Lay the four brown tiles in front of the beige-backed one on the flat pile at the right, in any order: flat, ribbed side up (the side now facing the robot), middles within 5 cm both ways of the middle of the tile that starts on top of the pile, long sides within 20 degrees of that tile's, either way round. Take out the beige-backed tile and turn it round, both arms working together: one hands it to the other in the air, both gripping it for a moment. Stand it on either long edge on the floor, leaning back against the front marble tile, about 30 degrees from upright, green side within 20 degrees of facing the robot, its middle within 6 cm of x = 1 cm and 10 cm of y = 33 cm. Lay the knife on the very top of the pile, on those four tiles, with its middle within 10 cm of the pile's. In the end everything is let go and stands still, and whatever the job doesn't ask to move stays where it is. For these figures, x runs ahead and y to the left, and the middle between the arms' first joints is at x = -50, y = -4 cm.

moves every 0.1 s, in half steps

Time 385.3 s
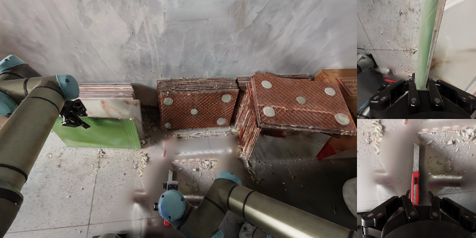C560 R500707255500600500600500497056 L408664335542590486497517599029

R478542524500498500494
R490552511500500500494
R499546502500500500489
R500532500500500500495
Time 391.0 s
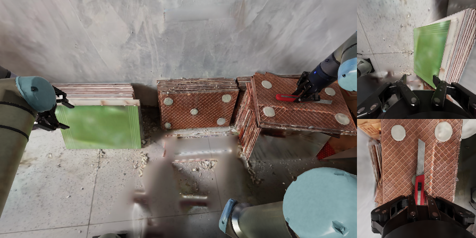C560 R631637357500600507493507401029 L406637326531595509497492600079

R499512502500500500519
R500506500500500500519
R500500500500500500519
R502500501500500500514
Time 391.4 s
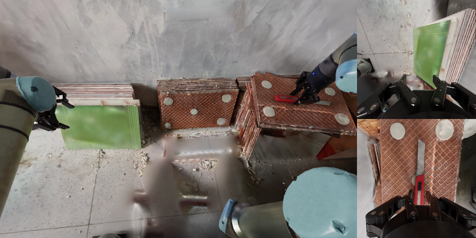C560 R631638357500600507493507401047 L406637326531595509497492600079

hold
hold
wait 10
R498488499
R499476497
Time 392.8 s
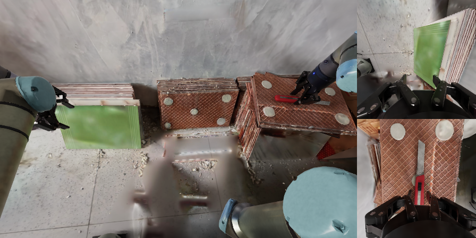C560 R631638357500600507493507401048 L406637326531595509497492600079

R498446493500500500512
R497424486500500500512
R488406464502500501522
R480406444502500501512
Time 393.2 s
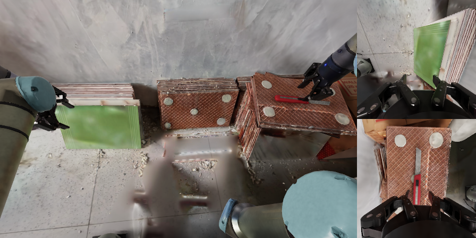C560 R630624353500600507492506400064 L406637326531595509497492600079

R477414434503500499517
R479424437501500498508
R485448454500500500510
R489462466
